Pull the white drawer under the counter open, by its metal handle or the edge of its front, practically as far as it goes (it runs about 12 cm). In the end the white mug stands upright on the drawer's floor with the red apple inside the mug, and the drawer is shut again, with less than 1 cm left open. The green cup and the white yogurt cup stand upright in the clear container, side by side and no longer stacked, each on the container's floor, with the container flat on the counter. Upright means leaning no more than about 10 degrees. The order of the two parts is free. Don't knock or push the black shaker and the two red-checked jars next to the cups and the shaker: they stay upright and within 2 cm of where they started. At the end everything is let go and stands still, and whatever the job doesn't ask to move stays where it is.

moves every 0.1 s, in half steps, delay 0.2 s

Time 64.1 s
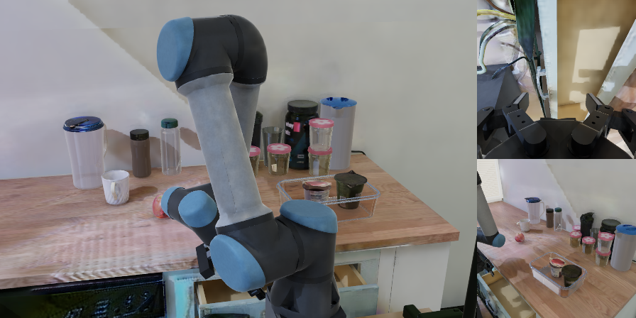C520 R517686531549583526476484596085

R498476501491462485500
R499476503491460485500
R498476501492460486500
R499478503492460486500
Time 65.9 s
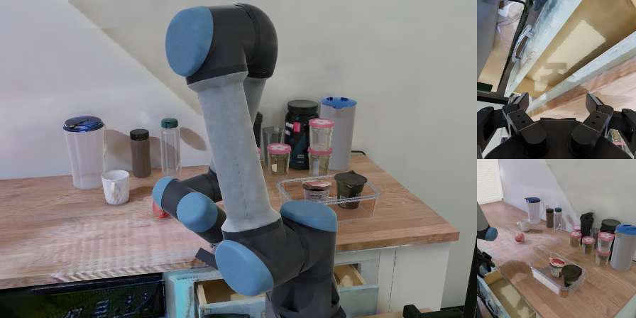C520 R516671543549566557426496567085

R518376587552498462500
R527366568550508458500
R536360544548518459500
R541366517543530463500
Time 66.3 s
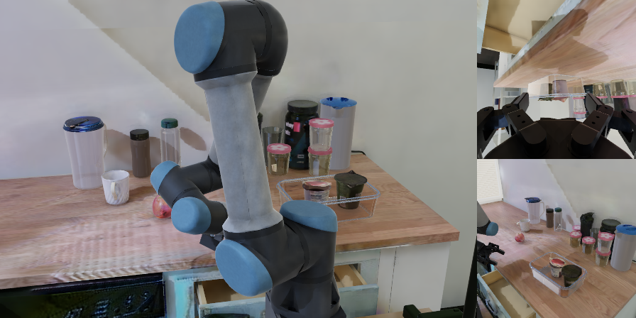C520 R519653557556537574423493563085

R541378491539538467500
R540396474531544474500
R537416461524544481500
R533436454516544488500
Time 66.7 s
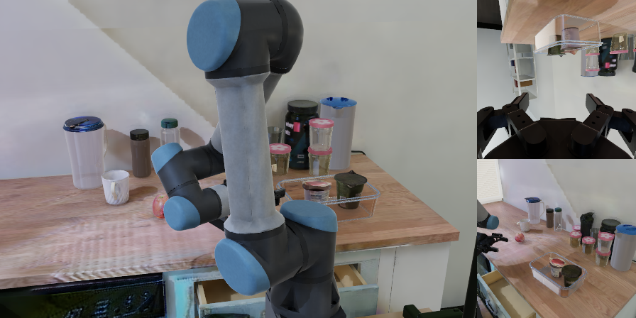C520 R526628559577500564436492576085

R526456454510538494500
R517472462505530497500
R510484478503518501500
R504492491501508502500
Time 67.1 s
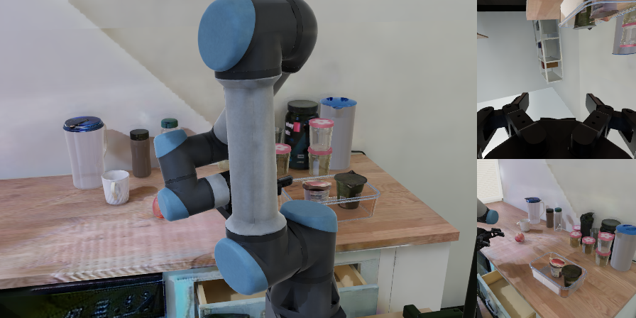C520 R532619551589491544455488589085

hold
hold
hold
hold
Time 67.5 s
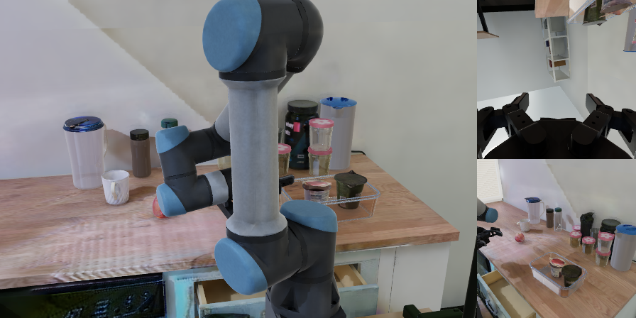C520 R532618550591491541459488590085

R500500500502502499500
R499502498503508501500
R498506497505514504500
R494510494507522508500
R491516493509530511500
R485524490509538515500
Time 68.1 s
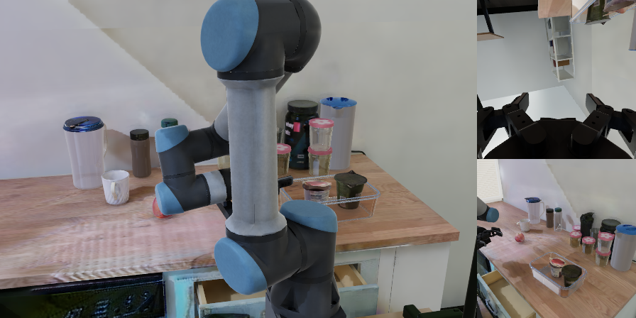C520 R532619549594492534465484592085

R479536489508542521500
R469550491508544528500
R457564498507546535500
R440578508505546544500
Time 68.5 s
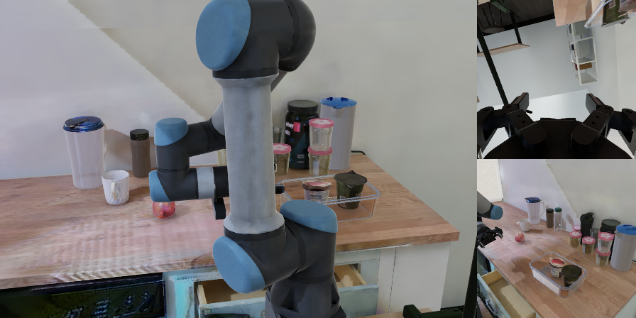C520 R528624547599503510491476597085

R422588519503544552500
R406596533501540560500
R391598552502534569500
R376594572503526575500
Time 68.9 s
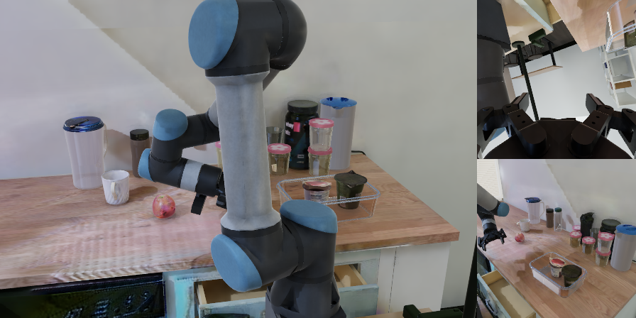C520 R516639550593533483526476594085

R363584590507518578500
R353572605509508576500
R351556617511500577500
R354538625514494573500
